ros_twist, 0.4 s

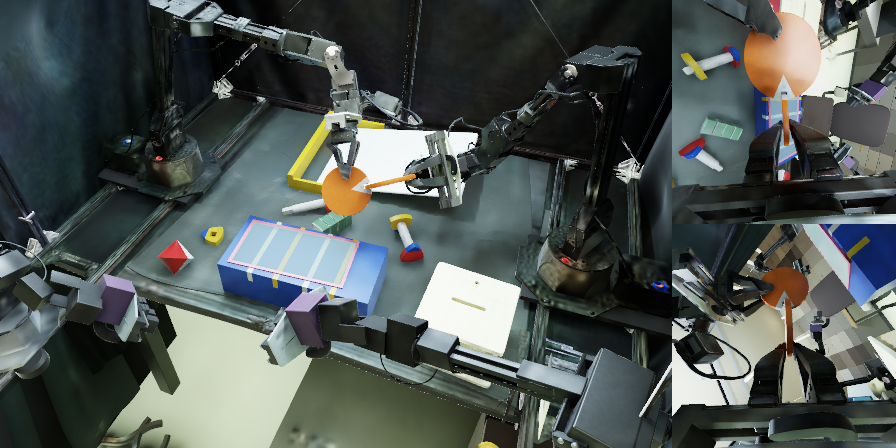R -53 -131 215, -80 57 21, -51 -45 -74, 8. L -85 -17 213, -54 -36 -76, -78 -11 61, 8. Camera -799 -279 800, 68 27 -68, 37 -93 0

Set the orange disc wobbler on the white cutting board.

right_twist: {linear: {x: -0.012, y: 0.027, z: -0.008}, angular: {x: 0.00, y: 0.00, z: 0.01}}
right_gripper: {position: 0.000}
left_twist: {linear: {x: -0.002, y: 0.000, z: 0.001}, angular: {x: 0.00, y: 0.00, z: 0.00}}
left_gripper: {position: 0.000}
